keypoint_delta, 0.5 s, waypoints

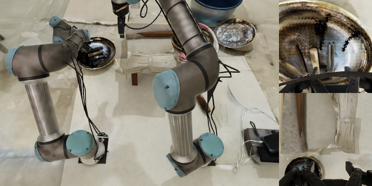R -92 583 708, -2 100 -1, 0 -1 -100, 82. L -381 913 943, 49 85 18, -36 0 93, 73. Camera 986, -1 87 50, 100 1 0

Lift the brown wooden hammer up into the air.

R500500500500500504500500495 L500478500496501510503501492
